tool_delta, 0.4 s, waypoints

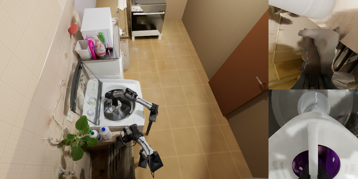R -234 1557 739, 3 100 -2, -8 2 100, 7. L -114 1347 266, -81 57 -12, 49 78 40, 13. Camera 1939, 0 85 52, 100 0 0

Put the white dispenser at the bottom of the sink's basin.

R498499418499501501493 L457472508488493475487
